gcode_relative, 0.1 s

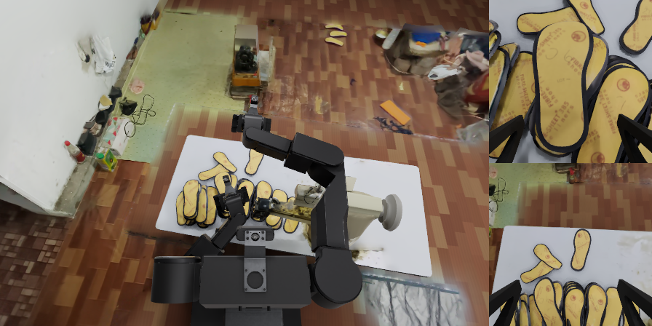R 594 -3 377, 55 0 -84, -9 -99 -6, 99. L 409 81 113, 55 12 -83, 30 -95 6, 97. Camera -120 41 1312, 50 -2 -86, 0 -100 2

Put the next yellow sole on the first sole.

T1 G91 G1 X0.0 Y0.0 Z0.0 A0.0 B0.0 C0.0 S100.0
T2 G91 G1 X-0.9 Y-1.0 Z-1.0 A-0.4 B0.2 C0.3 S98.9
